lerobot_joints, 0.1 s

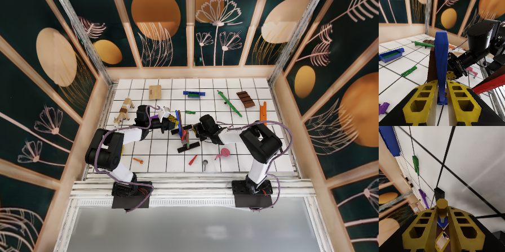R joints 41 102 44 14 -3 104, 329 -24 41, 53 50 -68, -67 -25 -70, 16. L joints -14 92 37 27 56 9, 322 80 145, 27 -93 -25, -91 -33 24, 11. Camera -182 3 951, 51 1 -86, -1 -100 -1
{"right_j1.pos": 40.9, "right_j2.pos": 101.6, "right_j3.pos": 44.3, "right_j4.pos": 14.5, "right_j5.pos": -2.8, "right_j6.pos": 103.5, "right_grip.pos": 17, "left_j1.pos": -14.1, "left_j2.pos": 92.0, "left_j3.pos": 37.3, "left_j4.pos": 27.4, "left_j5.pos": 56.4, "left_j6.pos": 8.7, "left_grip.pos": 12}

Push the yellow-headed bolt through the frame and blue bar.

{"right_j1.pos": 42.6, "right_j2.pos": 101.8, "right_j3.pos": 44.9, "right_j4.pos": 13.8, "right_j5.pos": -0.5, "right_j6.pos": 105.2, "right_grip.pos": 0, "left_j1.pos": -14.1, "left_j2.pos": 92.0, "left_j3.pos": 37.3, "left_j4.pos": 27.4, "left_j5.pos": 56.4, "left_j6.pos": 8.7, "left_grip.pos": 0}
